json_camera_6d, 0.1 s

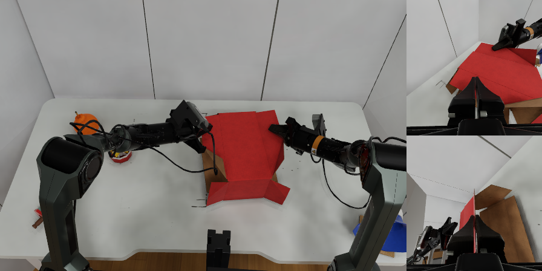R 210 -19 1057, -73 -33 60, 37 55 75, 3. L 12 -23 1031, 78 -12 61, 51 67 -53, 0. Camera 980, 0 -62 -79
{"right": {"position": [0.210, -0.019, 1.057], "rotation": [0.577, -0.769, 0.275, 0.372, 0.547, 0.750], "gripper": 0.003}, "left": {"position": [0.012, -0.023, 1.031], "rotation": [0.348, -0.732, -0.586, 0.514, 0.671, -0.534], "gripper": 0.000}}

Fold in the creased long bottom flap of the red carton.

{"right": {"position": [0.210, -0.019, 1.057], "rotation": [0.577, -0.769, 0.275, 0.372, 0.548, 0.749], "gripper": 0.000}, "left": {"position": [0.002, -0.022, 1.048], "rotation": [0.352, -0.724, -0.593, 0.514, 0.679, -0.525], "gripper": 0.000}}
